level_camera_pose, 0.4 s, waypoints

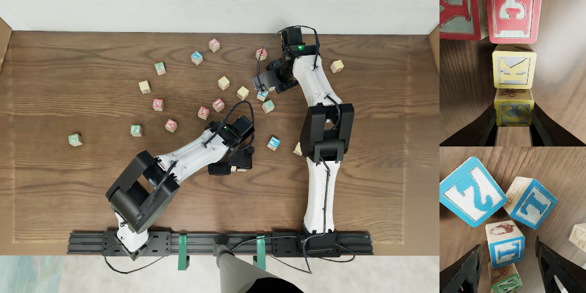R 204 878 514, -12 96 25, -43 -28 86, 54. L 8 875 211, -3 100 -2, 0 -2 -100, 30. Camera 909, 1 95 30, 100 -1 0
R551719378488596525457472586054 L502719303497600498500498400030

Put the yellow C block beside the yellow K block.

R550720378487596524457473586054 L502721303495600497500497400018
